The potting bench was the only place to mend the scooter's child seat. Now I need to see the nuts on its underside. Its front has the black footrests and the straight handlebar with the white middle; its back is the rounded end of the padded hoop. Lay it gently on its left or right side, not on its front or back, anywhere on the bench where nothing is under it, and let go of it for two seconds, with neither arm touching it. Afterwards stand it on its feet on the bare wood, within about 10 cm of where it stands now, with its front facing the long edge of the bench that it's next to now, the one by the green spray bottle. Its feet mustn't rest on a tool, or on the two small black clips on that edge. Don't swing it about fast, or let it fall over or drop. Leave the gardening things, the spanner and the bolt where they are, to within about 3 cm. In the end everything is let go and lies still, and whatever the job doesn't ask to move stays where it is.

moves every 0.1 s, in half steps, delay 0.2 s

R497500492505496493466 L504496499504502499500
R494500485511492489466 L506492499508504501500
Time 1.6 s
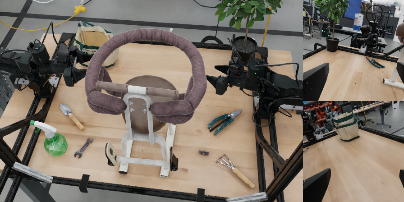C553 R552730454418521553557525579080 L437712449600496507506481402080

R490502471521482479477 L512486498514508500500
R489504463528476470494 L516480496518510500500
R485504448541466462500 L520476497524514499500
R484504438549460457500 L524470495528516500500
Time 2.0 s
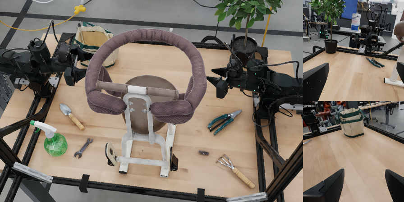C553 R549730449415526546549507587046 L439710448600495502501490401080

R483504430557454458500 L526468495530518498500
R485502429559450460500 L527468494530518498500
R487500431562450464500 L528468496532518496500
R489498431564448467500 L526466495532518496500
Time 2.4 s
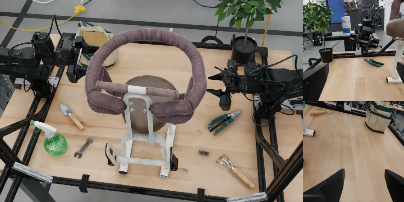C553 R546729438412535532521469593046 L443705448600495492492508401080

R491498431565448471500 L526468495532518496500
R491496431567450475500 L527468494531518494500
R491492431570450479500 L528466496531518492500
R491490431570450483500 L528466496531520492500
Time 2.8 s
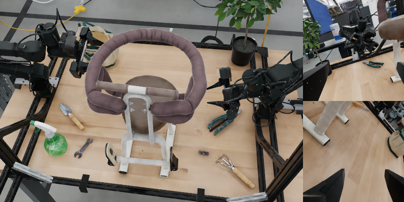C553 R542727421412545515474428564046 L449698447597496477480533408080

R489486433571452487500 L530468496533520492500
R489482431573452488500 L529466494533520490500
R485474429574456494500 L531460494534520485500
R481470430576456498500 L531460494534522483500
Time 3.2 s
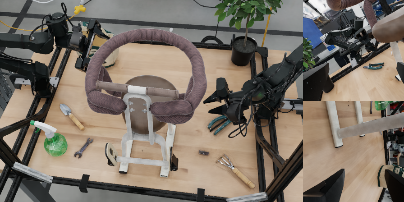C553 R539724408413549508453414517046 L454694446594498465471551419080

R476464428579462502500 L534458496536524481500
R472460425579466504500 L536458495536524481500
R463448420582472507500 L537454493537526477500
R455442419584478509500 L537452493539528475500
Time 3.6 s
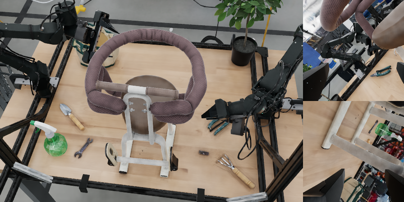C553 R535719391412547508455422456046 L460687446587498451467572439080

R445430418584488511500 L539450493540528470500
R437422420580496514500 L544448494540530468500
R434420424575504514500 L543448492538530467500
R432420426566510513500 L542450495534528465500
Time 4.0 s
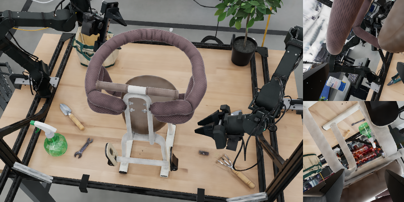C553 R526708373408534518468458415046 L468677445576498435473590467080

R442430439550514510500 L534458496528524468500
R451440452537514507500 L528466496523522473500
R466460468525512505500 L520476495516516482500
R477472477516508502500 L514482498510510487500
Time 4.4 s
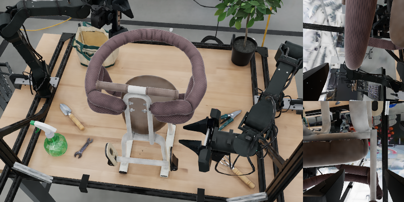C553 R511694357407513534465496407046 L477668445561499420493600493080

R489486489506504501500 L508492499503504494500
R496496497
hold
hold
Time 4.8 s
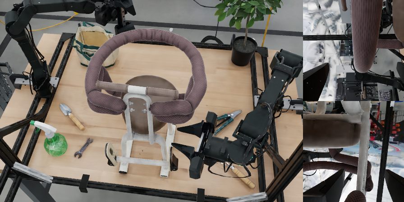C553 R508691354408509538462502408046 L479666445557499418499600498080

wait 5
R494500501 L497502494
R490496503 L494504489
R471496510 L501506476
R457500512 L507504465
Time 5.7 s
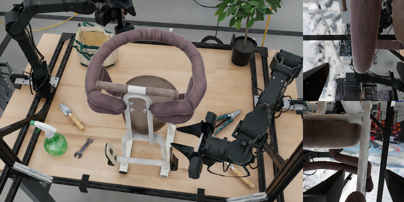C553 R507691354408509539461502408046 L479666444557499418499600497080

R448502519 L515502462
R446504519 L522500465
R448504519 L522500467500500500488
R450502519 L522500469500500500488
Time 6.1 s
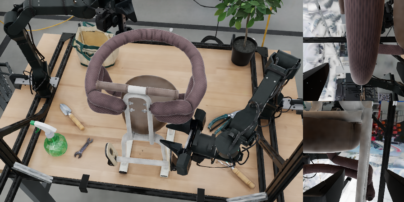C553 R499691357408510539461502408046 L481667438557499418499600498080

R465502513500500500488 L517498476500500500480
R475500509500500500488 L512498484500500500486
R488500504500500500460 L505498495500500500460
R496500501500500500464 L500498498500502500460
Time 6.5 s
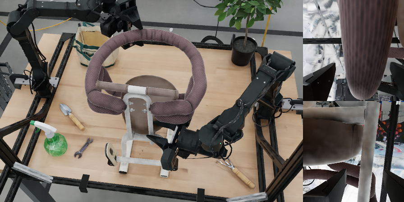C553 R490692361408510539461503408035 L485667432557499418499600498057

R500500500500500500477 L500498498500500500460
R500500498500500500486 L500500500500500500467
R500500498500500500486 L500500498500500500468
R500500498500500500486 L500500500500500500468
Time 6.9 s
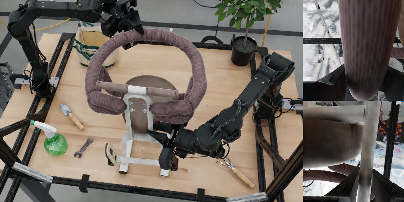C553 R489692361408510539461502408014 L485667432557499418498600498033

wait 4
R500492500 L500494500
R500488500 L500490500
R500476500 L500478500
R500464500 L500470500
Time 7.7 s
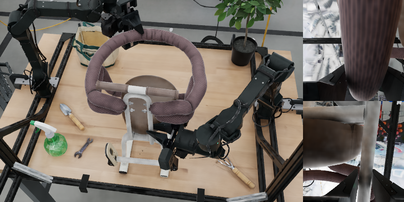C553 R489692361409510540460503408014 L485667432556499417498600498032

R504452501 L500460500
R510444501 L500458500502498498490
R519456504499496506490 L496466501502494500490
R525466505497494508490 L492478503500490502490
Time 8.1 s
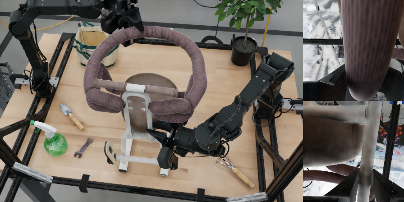C553 R489688361409511540461505408014 L485663431556500417497600498032

R532474510497490506490 L480486503500486502490
R536476513497488506490 L468488504500484502490
R539480519497486506490 L454488502500480500490
R538480525495486505490 L443490499500476498490
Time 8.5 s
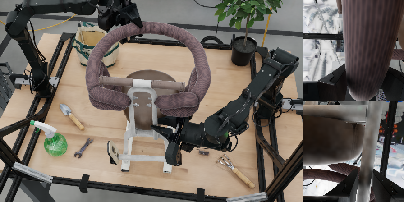C553 R494685362406509533467505406015 L483660432563502423494600498032

R538478527494484503490 L438490492499476496490
R536478528494484503490 L440490488499476496490
R532480530495484505490 L441492480500476498490
R530480532495484505490 L441492478500476498490
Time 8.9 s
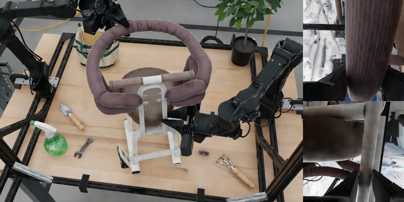C553 R502684367403510523477504403014 L472660430575502434494600497032

R527480535495484505490 L442492471500476498490
R527478533495484505490 L445490467499478496490
R520478532496484503490 L448492460499478496490
R520478530494484503490 L450490458497478496490
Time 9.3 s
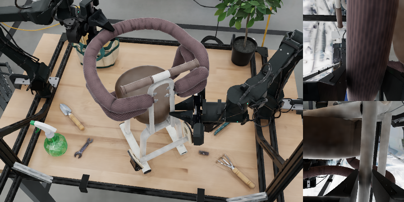C553 R507684373401511511489503401013 L462659425586503448495600498032

R516476530495486505490 L454492458498478498490
R512476533495488505490 L460492457498480498490
R508478529497488504490 L461492453498480498490
R508478529495488505490 L463490448498480498490
